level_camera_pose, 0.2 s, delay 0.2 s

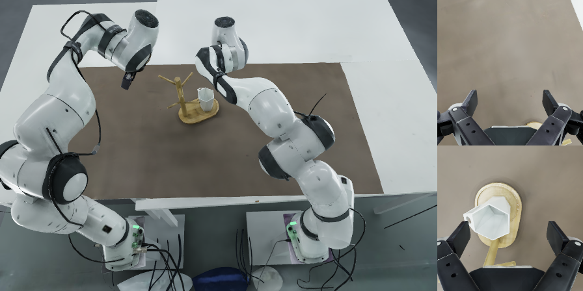R 6 912 774, -5 100 7, 55 8 -83, 88. L -350 788 691, -44 89 12, 23 -2 97, 88. Camera 1118, 0 89 45, 100 0 0
R501728443495600507555508417088 L412697423456589512523498597088

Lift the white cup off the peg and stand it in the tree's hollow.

R501728444495600507555509417088
